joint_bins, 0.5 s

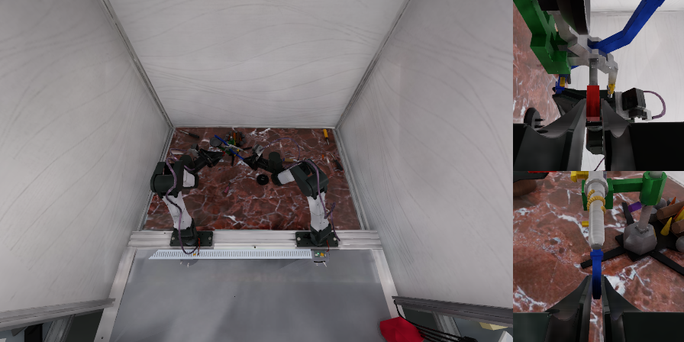R joints 32 122 57 62 -29 -2, 411 53 99, 48 88 -5, 88 -48 1, 8. L joints 3 113 37 78 47 -92, 412 186 148, 73 -68 2, -2 1 100, 11. Camera -178 4 964, 51 -1 -86, 0 -100 1

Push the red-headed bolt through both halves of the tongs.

128 128 128 128 128 128 0 126 133 140 132 124 125 0
